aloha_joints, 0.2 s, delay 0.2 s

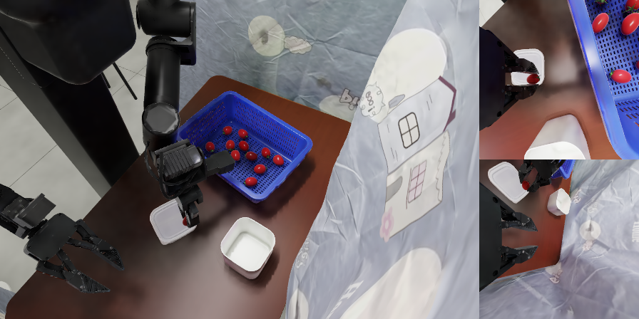R joints 66 -22 -1 -116 -10 -7 -9, 160 -300 184, 78 0 -63, 10 -99 12, 40. L joints 1 0 -58 -76 99 -27 65, 169 -77 30, -1 -11 -99, 87 -49 5, 28. Camera 453 -306 803, -27 50 -82, 88 48 0
[0.018, -0.005, -1.005, -1.319, 1.721, -0.470, 1.136, 0.27, 1.145, -0.389, -0.013, -2.022, -0.176, -0.124, -0.158, 0.39]

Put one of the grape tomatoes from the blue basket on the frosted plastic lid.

[-0.048, 0.019, -1.114, -1.303, 1.806, -0.556, 1.117, 0.41, 1.145, -0.389, -0.013, -2.022, -0.176, -0.124, -0.158, 0.38]
